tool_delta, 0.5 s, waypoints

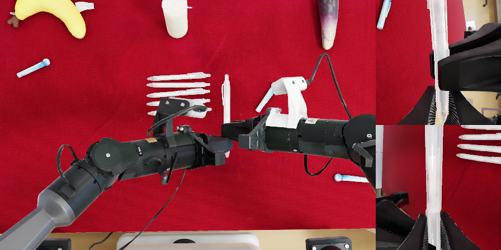R 72 643 24, -81 58 10, 59 79 18, 10. L 60 648 -1, 84 53 14, 55 -82 -15, 10. Camera 853, -1 100 5, 100 1 0

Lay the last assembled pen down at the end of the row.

R499500501500500499512 L498501500499499500490
